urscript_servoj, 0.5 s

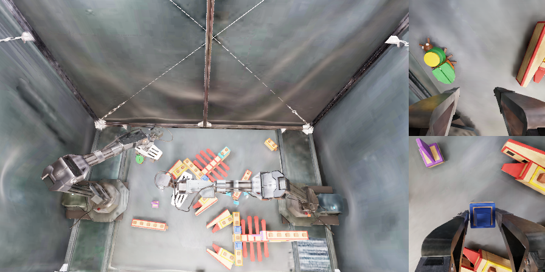R joints -1 37 -26 -7 59 21, 34 125 91, 12 32 -94, 94 -33 0, 30. L joints 45 -8 34 1 66 -19, 190 275 107, -3 2 -100, -47 -88 -1, 46. Camera -220 17 1235, 43 -1 -90, 2 -100 2
servoj([-0.0152, 0.6478, -0.4575, -0.1248, 1.0257, 0.3657]) # right
rq_move(143) # right
servoj([0.7806, -0.1429, 0.5886, 0.0108, 1.1468, -0.3311]) # left
rq_move(83) # left

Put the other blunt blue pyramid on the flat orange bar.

servoj([-0.1129, 0.4942, -0.3102, -0.1777, 1.0221, 0.5201]) # right
rq_move(255) # right
rq_move(81) # left
